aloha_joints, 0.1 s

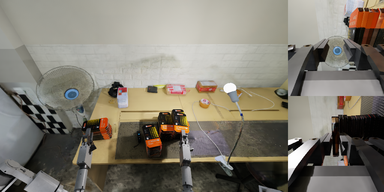R joints 104 -93 -138 -54 97 -71 32, 573 -261 183, 98 -17 -8, -7 3 -100, 16. L joints 65 75 16 -72 47 112 -52, 559 350 213, 99 17 1, 2 -5 -100, 34. Torso joints 147. Base. Camera 103 0 920, 76 0 -65, 0 -100 0
[1.139, 1.302, 0.273, -1.257, 0.814, 1.946, -0.910, 0.45, 1.821, -1.624, -2.415, -0.943, 1.700, -1.231, 0.565, 0.21, 0.147, 0.000, 0.000, 0.000]

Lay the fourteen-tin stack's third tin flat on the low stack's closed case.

[1.139, 1.302, 0.273, -1.257, 0.814, 1.946, -0.910, 0.46, 1.821, -1.619, -2.415, -0.947, 1.699, -1.226, 0.567, 0.00, 0.147, 0.000, 0.000, 0.000]
